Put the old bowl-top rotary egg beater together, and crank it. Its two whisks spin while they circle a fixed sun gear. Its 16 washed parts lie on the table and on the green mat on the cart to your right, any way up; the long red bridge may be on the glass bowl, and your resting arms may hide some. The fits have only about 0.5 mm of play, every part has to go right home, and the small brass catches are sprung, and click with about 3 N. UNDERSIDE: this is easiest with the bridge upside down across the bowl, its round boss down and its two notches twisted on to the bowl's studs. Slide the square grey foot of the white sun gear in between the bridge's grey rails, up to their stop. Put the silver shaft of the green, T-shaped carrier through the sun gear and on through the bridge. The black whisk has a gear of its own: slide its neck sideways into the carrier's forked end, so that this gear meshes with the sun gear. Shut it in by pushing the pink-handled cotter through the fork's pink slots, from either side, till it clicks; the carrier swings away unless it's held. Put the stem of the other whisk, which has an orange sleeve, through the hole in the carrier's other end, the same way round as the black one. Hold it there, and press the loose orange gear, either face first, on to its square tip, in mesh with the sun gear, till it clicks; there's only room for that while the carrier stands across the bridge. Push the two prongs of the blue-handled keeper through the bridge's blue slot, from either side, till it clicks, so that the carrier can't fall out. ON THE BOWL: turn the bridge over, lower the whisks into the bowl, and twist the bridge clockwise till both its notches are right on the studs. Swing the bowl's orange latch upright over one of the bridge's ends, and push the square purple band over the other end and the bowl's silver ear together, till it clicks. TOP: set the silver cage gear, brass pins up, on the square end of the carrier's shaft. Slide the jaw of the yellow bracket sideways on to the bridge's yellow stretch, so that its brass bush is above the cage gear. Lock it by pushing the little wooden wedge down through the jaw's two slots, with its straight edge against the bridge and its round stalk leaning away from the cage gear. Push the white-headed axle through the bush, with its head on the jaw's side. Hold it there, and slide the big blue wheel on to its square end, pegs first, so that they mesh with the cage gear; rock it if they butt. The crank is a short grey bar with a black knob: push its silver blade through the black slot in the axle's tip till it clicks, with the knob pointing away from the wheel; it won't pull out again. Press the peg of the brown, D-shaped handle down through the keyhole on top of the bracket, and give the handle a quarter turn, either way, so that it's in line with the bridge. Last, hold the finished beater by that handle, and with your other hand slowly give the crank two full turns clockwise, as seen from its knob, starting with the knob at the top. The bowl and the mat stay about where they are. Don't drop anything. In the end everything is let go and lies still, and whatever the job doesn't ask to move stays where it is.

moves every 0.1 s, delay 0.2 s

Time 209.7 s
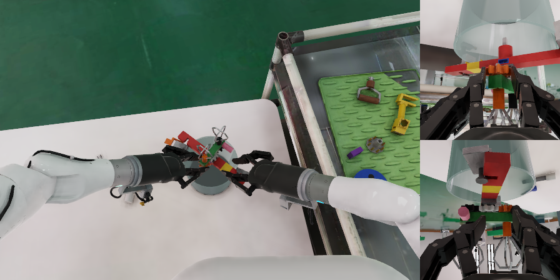C567 R510720323437567540443495418036e599629239 L494724327563570533452502588033e417607262

R498506504
R496504504500501499500
R495506503
R494506502499501499500
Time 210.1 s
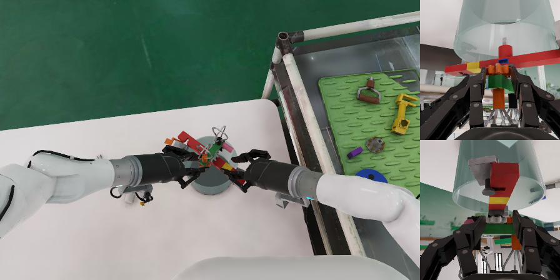C567 R510723326440569540440495420036e597627243 L494724327563570533452502588033e417607262

R494506502
R494505503500500498500
R495505504500501498500
R495503502
